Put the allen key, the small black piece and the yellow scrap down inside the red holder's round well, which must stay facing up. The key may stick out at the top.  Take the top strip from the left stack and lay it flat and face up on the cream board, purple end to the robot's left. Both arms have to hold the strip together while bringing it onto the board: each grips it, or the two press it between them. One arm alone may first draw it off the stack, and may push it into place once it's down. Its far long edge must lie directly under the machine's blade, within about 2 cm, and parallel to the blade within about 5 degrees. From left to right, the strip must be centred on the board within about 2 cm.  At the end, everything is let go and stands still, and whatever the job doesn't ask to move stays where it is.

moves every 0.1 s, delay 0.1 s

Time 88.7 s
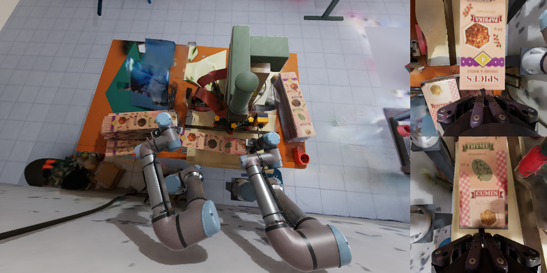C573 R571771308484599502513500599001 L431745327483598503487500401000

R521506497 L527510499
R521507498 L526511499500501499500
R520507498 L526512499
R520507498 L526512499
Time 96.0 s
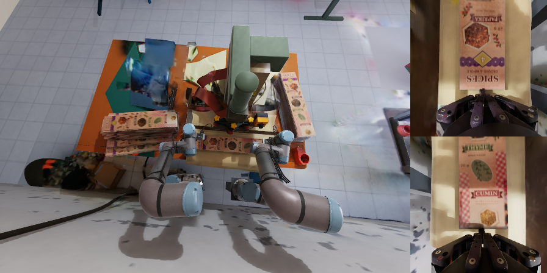C573 R613789314500600500509500600001 L469789327500600500491500400000

R501502523 L506502525
R501501523 L506501525
R500500518 L505501519
R499502515 L504503515
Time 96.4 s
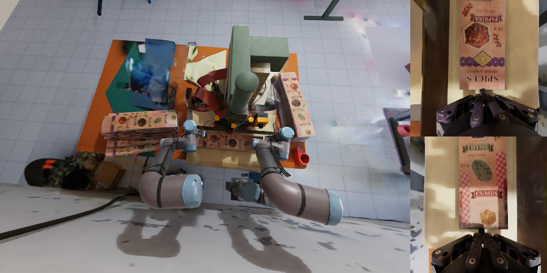C573 R614790320500600500509500600001 L470790333500600500491500400000

R499504511 L503504511
R498505507 L503505508
R498505505 L503506505
R498504503 L503505503
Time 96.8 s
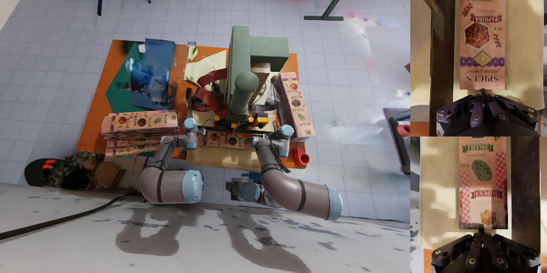C573 R614791323500600500509500600001 L470790336500600500491500400000

R498503502 L503504502
R501502501 L499502501
R504501500 L496501501
R506500500 L494501501
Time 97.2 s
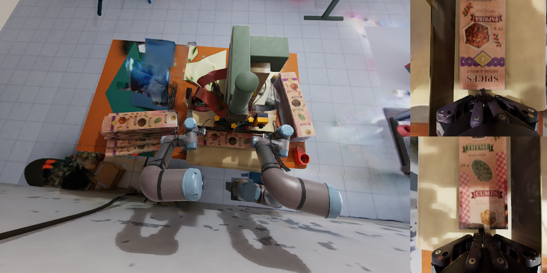C573 R614791323500600500509500600001 L471791337500600500491500400000

R508500499 L491501501
R508490496 L491491497
R507480493 L492481494
R504460484 L494461484
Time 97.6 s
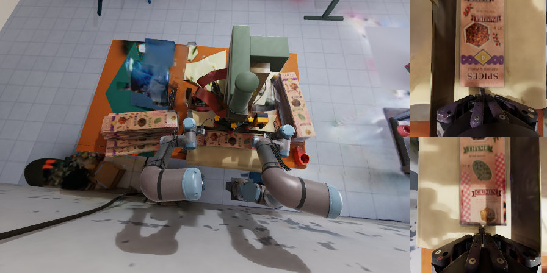C573 R616791323500600500509500600001 L469791337500600500491500400000

R502443475 L496445475
R500431468500500499540 L497432468500501500540
R498423462500500499540 L497424463500501500540
R498430464500500499540 L498430465500500500540
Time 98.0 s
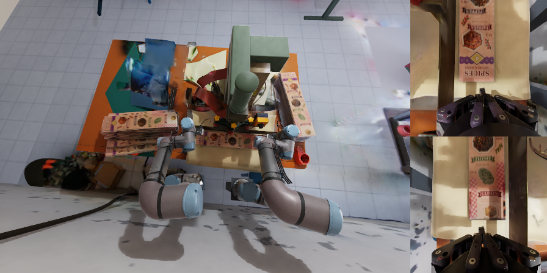C573 R616779318500600500509500600001 L467779332500600500491500400000

R498438468500500499540 L498438469500500500540
R499456477500500500540 L499457478500500500540
R499472485500500500540 L499473486500500500540
R500484491500500500540 L499485492500500500540
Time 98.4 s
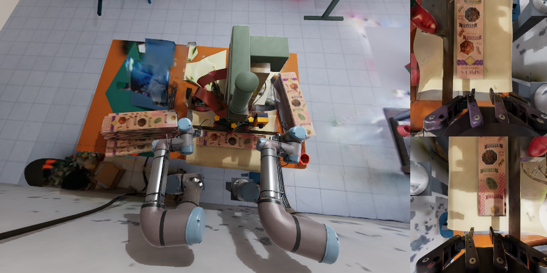C573 R616764311500600500509500600041 L467764325500600500491500400040

R500492496500500500540 L499493496500500500540
R500496498500500500537 L499497499500500500535
R500498499500500500522 L500498500500500500521
R500499499500500500510 L500499500500500500508
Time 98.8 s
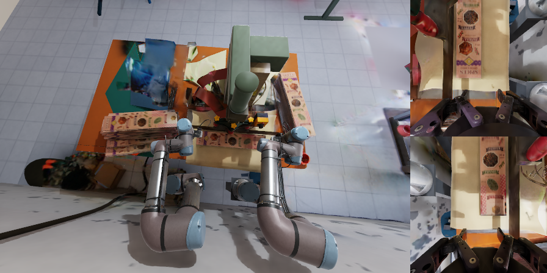C573 R616762309500600500509500600079 L467762323500600500491500400079

R500500500500500500507 L500500500500500500507
hold
hold
hold
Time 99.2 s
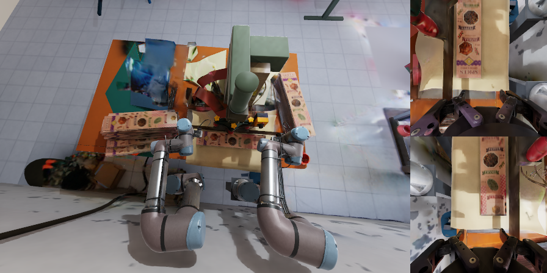C573 R616761309500600500509500600088 L467761323500600500491500400087

hold
hold
hold
hold
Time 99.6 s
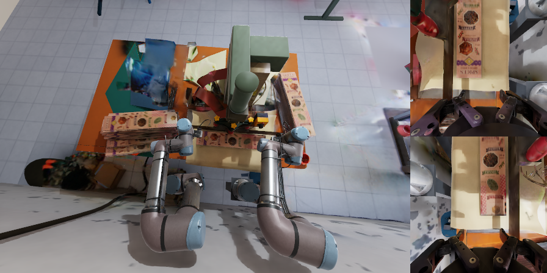C573 R616761309500600500509500600088 L467761323500600500491500400087

hold
hold
hold
hold
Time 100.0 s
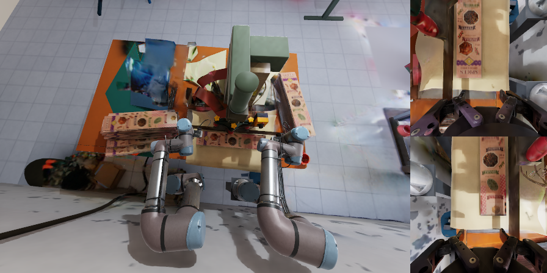C573 R616762309500600500509500600088 L467762323500600500491500400087

hold
hold
hold
hold
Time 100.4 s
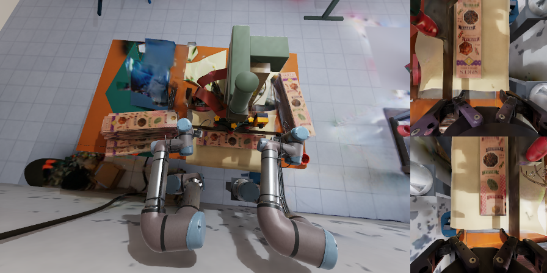C573 R616762309500600500509500600088 L467762323500600500491500400087

done
